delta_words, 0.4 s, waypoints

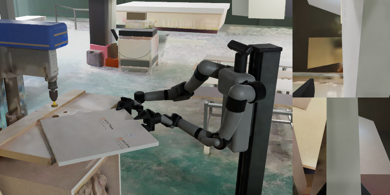R -155 710 1728, -48 1 -88, 0 -100 -1, 18. L -50 699 1541, -84 0 -54, 0 100 0, 49. Base. Camera 718, 0 34 94, 100 0 0

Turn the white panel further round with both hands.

R right 1 up 2 near 1 tipnear 1 close 18 L right 5 down 2 near 6 tipaway 1 cw 2 open 1 B500500500
